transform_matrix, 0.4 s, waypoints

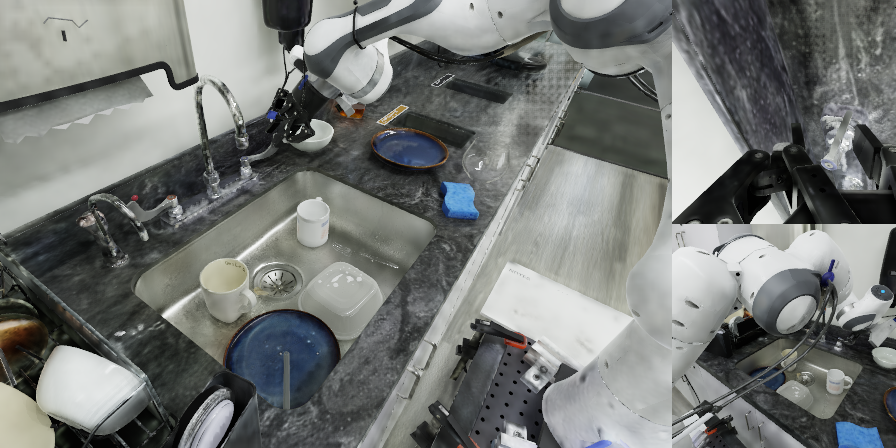R 791 -144 99, 51 33 -79, -86 26 -44, 41. Camera 214 446 531, 41 -64 -65, -81 -59 6
matrix: -0.062 -0.857 0.512 0.791 -0.908 0.262 0.328 -0.144 -0.415 -0.444 -0.794 0.099; gripper: 0.041

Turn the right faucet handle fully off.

matrix: -0.064 -0.860 0.506 0.717 -0.909 0.259 0.325 -0.180 -0.411 -0.440 -0.799 0.180; gripper: 0.073
